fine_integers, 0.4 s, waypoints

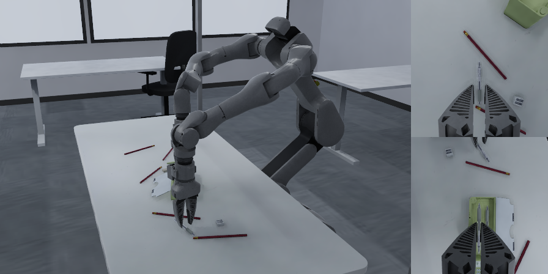R 502 97 78, 4 13 -99, 95 -30 -1, 9. L 594 397 31, 1 -1 -100, -97 -25 0, 31. Camera 995 1677 850, -33 -88 -34, -94 35 0
50163,9651,7837,-24606,-18085,-1609,867,59361,39673,3138,24867,-19172,122,3127

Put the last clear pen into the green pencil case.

50163,9651,5837,-24572,-18083,-1664,117,59412,39547,3168,24878,-19169,144,3192
